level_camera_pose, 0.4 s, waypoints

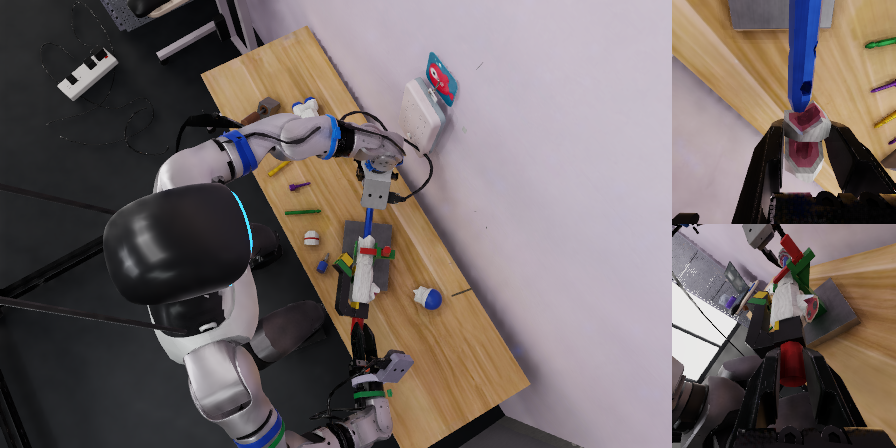R 50 956 60, -11 22 97, 72 69 -8, 19. L 72 964 371, -10 99 4, -99 -10 11, 32. Camera 1067, 0 96 27, 100 0 0
R512739265489522597572569492019 L518741343490599504401490511032

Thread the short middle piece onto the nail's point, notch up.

R512739265489522597572569492000 L520739343492600505401491510000
